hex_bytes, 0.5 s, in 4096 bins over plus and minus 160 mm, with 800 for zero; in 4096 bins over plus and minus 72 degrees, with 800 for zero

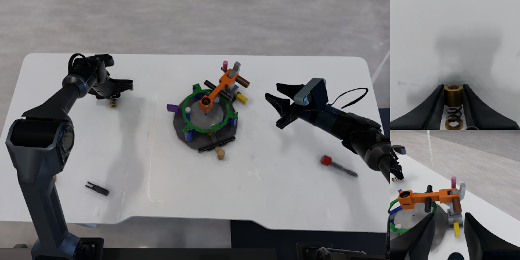R 192 651 382, -66 35 67, 72 1 70, 32. L -273 829 484, -2 97 24, 100 0 7, 21. Camera 852, -1 92 40, 100 1 0

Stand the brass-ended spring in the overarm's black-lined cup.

800800800800800800AC8934A033D57B58E58ADFFF
